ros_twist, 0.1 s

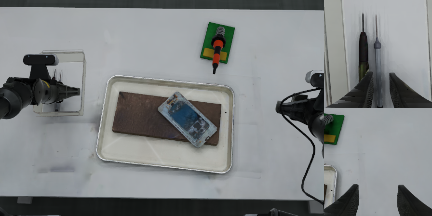R 265 -346 224, 66 -10 -74, -15 -99 0, 43. L 368 266 42, 39 0 -92, 0 -100 0, 17. Camera -4 -27 904, 35 0 -94, -1 -100 0

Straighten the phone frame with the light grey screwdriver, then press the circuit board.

right_twist: {linear: {x: 0.000, y: 0.000, z: 0.000}, angular: {x: 0.00, y: 0.00, z: 0.00}}
right_gripper: {position: 0.042}
left_twist: {linear: {x: 0.000, y: 0.002, z: -0.034}, angular: {x: 0.00, y: 0.00, z: 0.00}}
left_gripper: {position: 0.018}
